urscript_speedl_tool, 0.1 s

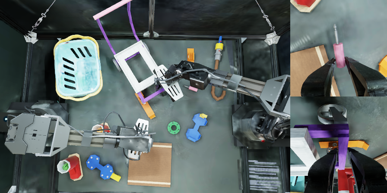R 48 787 135, -28 94 -18, 51 -2 -86, 14. L -51 810 -54, -24 97 6, 26 0 97, 15. Camera 866, -1 99 15, 100 1 0

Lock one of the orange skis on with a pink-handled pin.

speedl(in_tool([0.000, 0.000, 0.000, 0.00, 0.00, 0.00]), a=5) # right
rq_move(255) # right
speedl(in_tool([0.013, 0.032, 0.002, -0.04, -0.14, 0.71]), a=5) # left
rq_move(255) # left
